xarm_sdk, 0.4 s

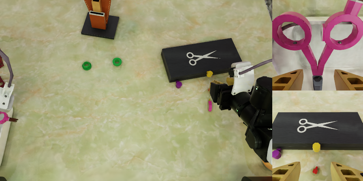R 316 -278 89, 84 17 -52, 19 -98 0, 38. L 238 392 95, -2 17 -99, -100 1 3, 38. Camera 2 3 707, 42 -4 -91, -2 -100 4
right.set_servo_cartesian([315.7, -277.7, 88.7, -179.8, -58.8, 11.1])
right.set_gripper_position(345)
left.set_servo_cartesian([238.2, 392.0, 94.9, 178.5, 9.5, -90.6])
left.set_gripper_position(350)

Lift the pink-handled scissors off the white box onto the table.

right.set_servo_cartesian([315.7, -277.7, 88.6, -179.8, -58.7, 11.0])
right.set_gripper_position(354)
left.set_servo_cartesian([239.4, 395.2, 79.5, 179.5, 9.8, -90.4])
left.set_gripper_position(345)
